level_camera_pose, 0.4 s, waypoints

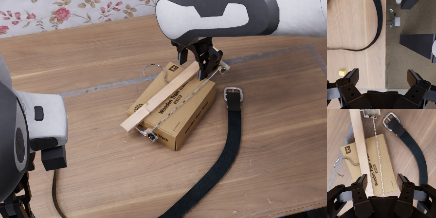R 66 678 632, -1 100 1, 66 2 -75, 55. L -204 566 267, -1 100 -1, 22 0 -98, 85. Camera 871, 0 80 60, 100 0 0
R517669408499600501566502425055 L449642317499600499522500402085

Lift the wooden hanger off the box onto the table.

R505686423500600500574500433052
